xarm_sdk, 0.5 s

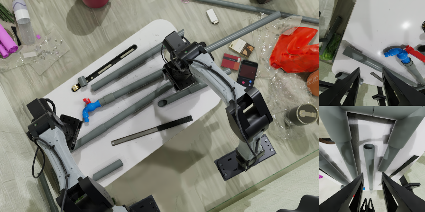R 349 -116 69, -4 33 -94, -99 -10 1, 41. L 343 253 79, -7 -14 -99, 70 -71 6, 50. Camera 151 42 1285, 12 -7 -99, -46 -89 0
right.set_servo_cartesian([348.5, -115.7, 68.7, 179.6, 19.2, -84.2])
right.set_gripper_position(354)
left.set_servo_cartesian([343.4, 253.0, 79.3, 176.7, 8.5, 44.4])
left.set_gripper_position(432)

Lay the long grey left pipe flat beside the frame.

right.set_servo_cartesian([348.2, -112.9, 69.3, 179.2, 20.1, -85.1])
right.set_gripper_position(347)
left.set_servo_cartesian([325.9, 265.2, 80.0, 176.5, 15.4, 70.8])
